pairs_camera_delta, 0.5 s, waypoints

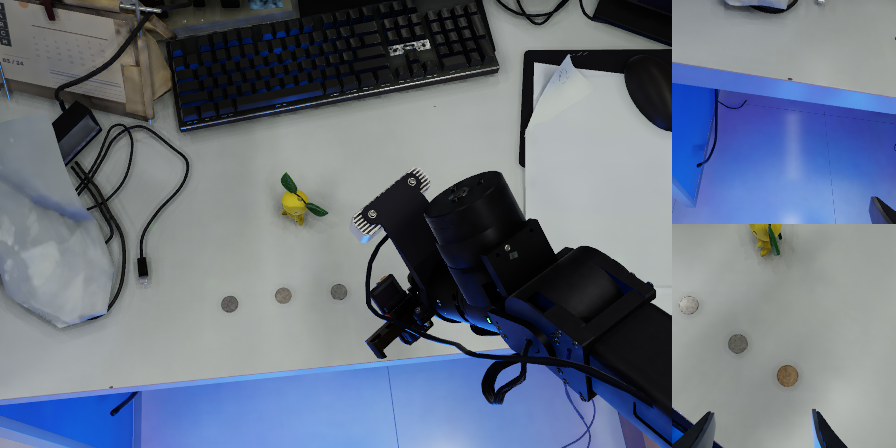R 67 49 662, -38 -3 93, 74 -61 28, 44. L -247 258 654, 3 -51 86, 97 -19 -14, 88. Camera 736, 1 -41 -91

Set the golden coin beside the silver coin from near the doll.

done
